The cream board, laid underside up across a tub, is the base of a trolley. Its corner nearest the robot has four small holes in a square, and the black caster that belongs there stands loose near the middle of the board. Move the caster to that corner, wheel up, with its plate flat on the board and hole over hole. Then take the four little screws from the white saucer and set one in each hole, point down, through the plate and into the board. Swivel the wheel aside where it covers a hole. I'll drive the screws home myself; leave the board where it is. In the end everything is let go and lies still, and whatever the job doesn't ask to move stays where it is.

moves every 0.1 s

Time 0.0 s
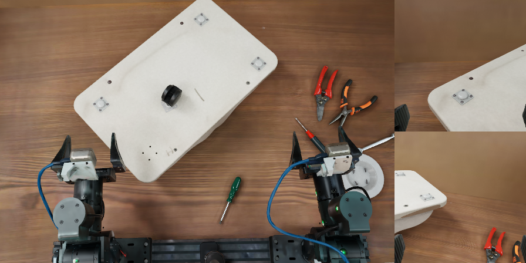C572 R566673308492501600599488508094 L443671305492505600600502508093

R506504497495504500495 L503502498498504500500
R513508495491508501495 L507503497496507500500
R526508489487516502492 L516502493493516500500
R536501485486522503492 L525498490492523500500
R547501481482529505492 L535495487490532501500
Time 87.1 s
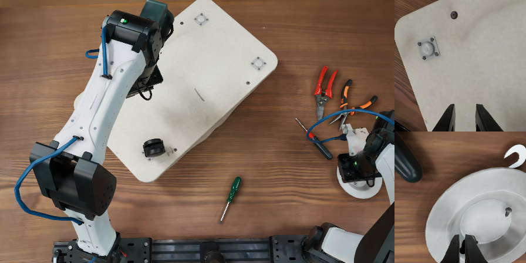C572 R598714293513599505599486509005 L462673332468594508585524547016

R442461543507509500500
R439463543507512501500
R436467542507513502500
R433472540505513503500
R430475538504513504500
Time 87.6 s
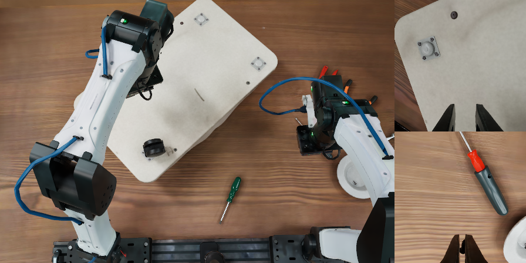C572 R571703307512599506599488506005 L462673332468594508585524547016

R428475538504512505500
R426475537504512506500
R425475536504511507500
R424475535503510507500
R423475534503509507500
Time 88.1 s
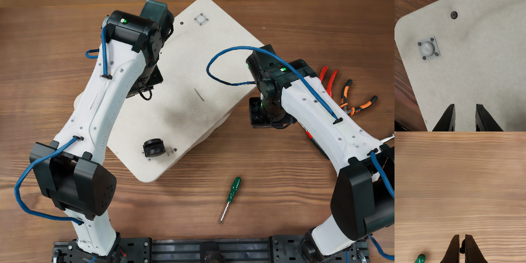C572 R542696321508599506600492500005 L462673332468594508585524547016

R426476533502509507500
R430477530502508507500
R439480525502507507500
R446481521502506506500
R457484515502505505500
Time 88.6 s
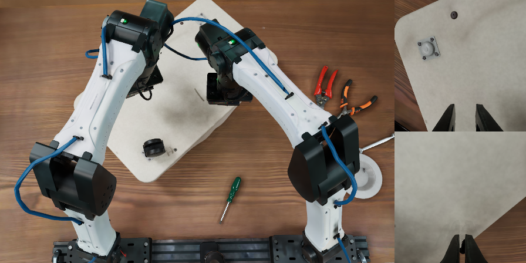C572 R517691332503600506600497494005 L462673332468594508585524547016

R463487513502504504500
R475496507500503502500
R483503504498502501500
R489505500497502500500
R491504499
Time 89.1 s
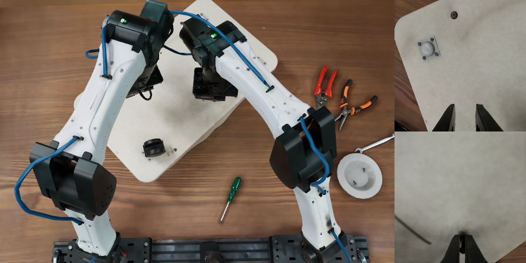C572 R511693335504600503600496491005 L462673332468594508585524547016

R491500499500500501500
R492499499500500501500
R493499498
R492499498
R492499498
R493499498
R493499498
R492499498
R493499498
R494498499
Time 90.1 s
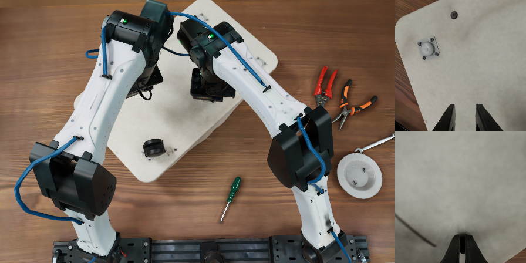C572 R510694334504600503600497491005 L462673332468594508585524547016

R497499499
R498499500
hold
hold
R500499500500500500514
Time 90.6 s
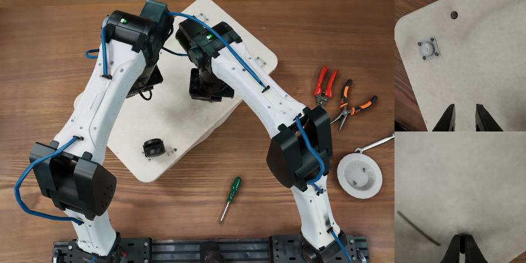C572 R509694334503600503600497490007 L462673332468594508585524547016

R500499500500500500508
hold
R501498501
R501498501
R501498501
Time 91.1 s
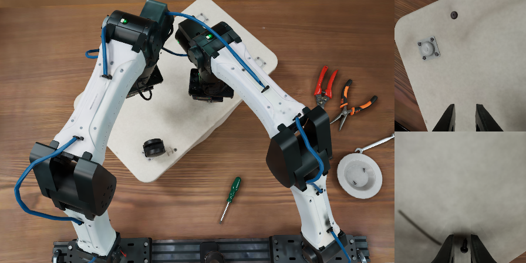C572 R509694334503600503600497491013 L462673332468594508585524547016

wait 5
R501494501501500501500 L501500499
R502489502502500502500 L502500499
R502483502504500503500 L502500499
R502477502505500504500 L502500499
R510478499506501504500 L502500499
R518478496506501504500 L502500499
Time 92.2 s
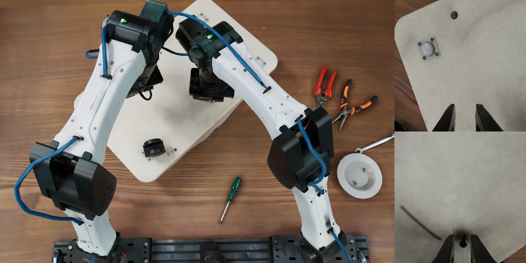C572 R509692333502600504600498491013 L462673332468594508585524547016

R536485487505502502500
R551495482503503500500
R569504475502504498500 L509502499503505500500
R576508471502504497500 L518504499507509500500
R581509468502503496500 L536509497513517499500
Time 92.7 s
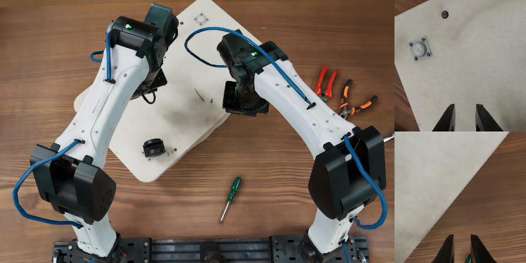C572 R531694324502600505599499483013 L466674333470594515587520545016

R582510469502503495500 L549511495518523499500
R582512469502502494500 L560514491522529499500
R581514468502501494500 L564517489523531499500
R581514466502500494500 L560519488522530499500
R581515466501500494500 L554520489520527499500
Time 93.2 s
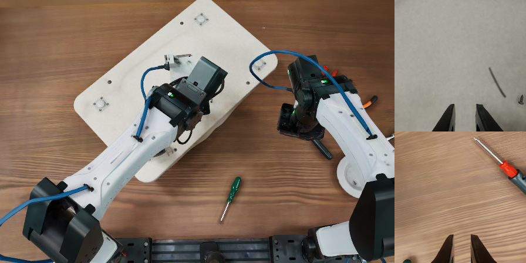C572 R564700312506600505596495473013 L495680332494583556599499512016

R580517465501499493500 L544518490516523499500
R578520464500499493500 L538516491513520499500
R575523463499498493500 L527515494510514501500
R572525464498497493500 L521515496507511502500
R563524465498496494500 L511516499504506504500
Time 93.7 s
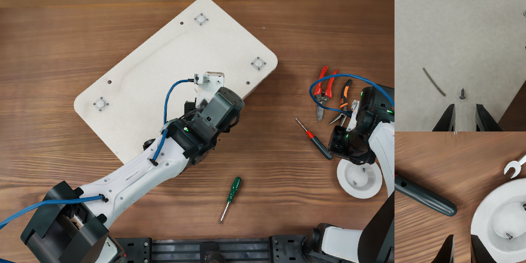C572 R596708301512599505592490463013 L511685330512571570599492491016

R555523467497495495500 L504519501502503506500
R542523471496495496500 L500519501500502506500
R532524474494495498500 L499519499499501506500
R517523479493495500500 L499515499499501505500
R509521484494495501500 L500513499499501504500
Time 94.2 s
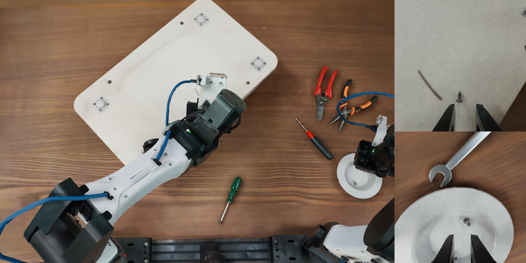C572 R612716295515599504592487464013 L511686331512570571599494490016

R502515488495496500500 L500513499499501504500
R500511488496498500500 L500513499499501504500
R500507489497499500500 L500511499499501504500
R500507489 L500507499
R500506489 L500502499
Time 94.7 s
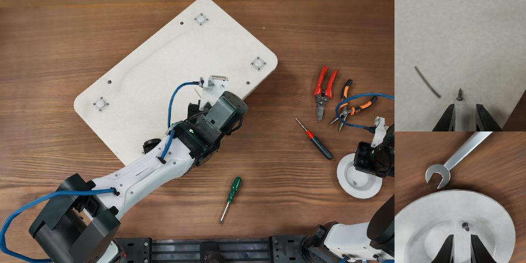C572 R612717295515599502593487466013 L511689331510571570599498489016

R500506489
R500505491
R500502495
R501500498
hold
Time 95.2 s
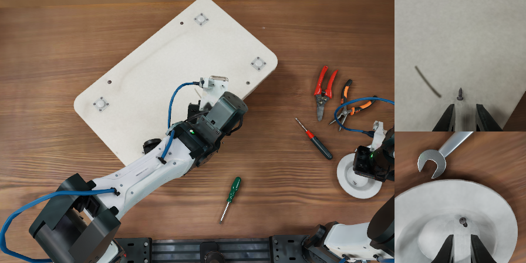C572 R612719292515599500593486467013 L511690331509571570599498489016

hold
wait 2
R501500502 L498501504502499500500
R502502503501500498500 L497502508503497501500
R502503503 L496503509504496502500
R501505500499500500500 L497505509504496503500
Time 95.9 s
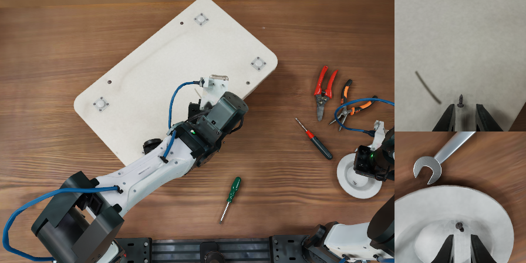C572 R613719293517599502593485467013 L511690333508568572600498491016

R499504500 L497505507503497503500
R499504500 L497507504501498503500
R499502500 L498507502
R499502500 L499507501499499502500
R499502501 L499507501
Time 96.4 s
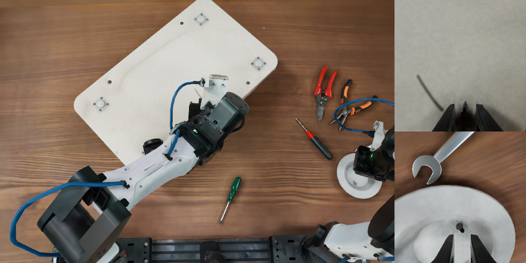C572 R613720293516599501593485467013 L511692334505568573600501493016

R499502501 L499506501
L499504501
L499502500
L499503500
L499502500
L499502500
L500502500
L500503500
R501499501 L500502500
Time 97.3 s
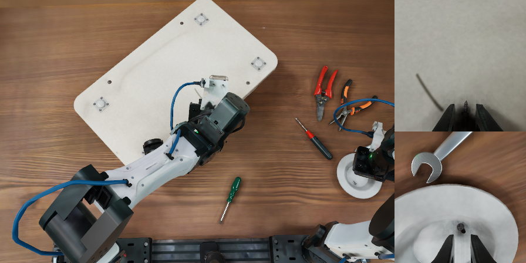C572 R613720293516599500593485467013 L510693334504568574600502493016

R501499501 L500502500
R501499501 L500502500
R501499501 L500502500
R501499501 L500502500
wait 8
R500501501 L500502500499500501495
R500502501 L500502500499500501495
R500504501 L499501500499500501494
R500505500499500501500 L498501500499500501495
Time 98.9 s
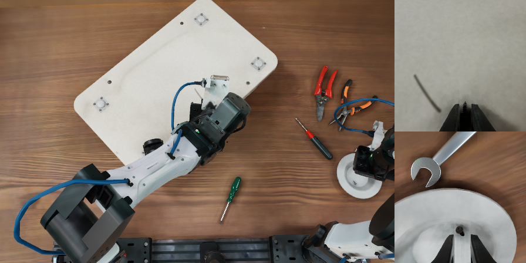C572 R613721293516599501593485467013 L511693334504568574600502493007

R499506498 L499501499499500501495
R499506498 L501501499499501500495
R499504499
R499504499
R498503498
